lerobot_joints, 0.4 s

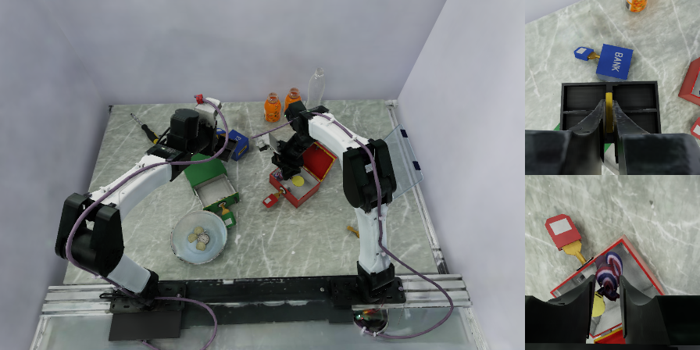R joints 22 123 99 -62 -32 -67, 364 -92 78, -13 51 -85, 99 4 -14, 26. L joints -24 90 63 -5 0 1, 421 124 191, 79 -35 -50, -41 -91 -1, 7. Camera -175 -1 952, 52 -2 -85, -3 -100 0
{"right_j1.pos": 21.8, "right_j2.pos": 123.0, "right_j3.pos": 99.2, "right_j4.pos": -62.2, "right_j5.pos": -32.2, "right_j6.pos": -66.6, "right_grip.pos": 29, "left_j1.pos": -23.9, "left_j2.pos": 89.5, "left_j3.pos": 63.5, "left_j4.pos": -4.7, "left_j5.pos": 0.3, "left_j6.pos": 0.9, "left_grip.pos": 8}

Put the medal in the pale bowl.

{"right_j1.pos": 21.0, "right_j2.pos": 121.1, "right_j3.pos": 101.4, "right_j4.pos": -64.5, "right_j5.pos": -32.6, "right_j6.pos": -66.8, "right_grip.pos": 0, "left_j1.pos": -23.9, "left_j2.pos": 89.5, "left_j3.pos": 63.5, "left_j4.pos": -4.7, "left_j5.pos": 0.3, "left_j6.pos": 0.9, "left_grip.pos": 0}
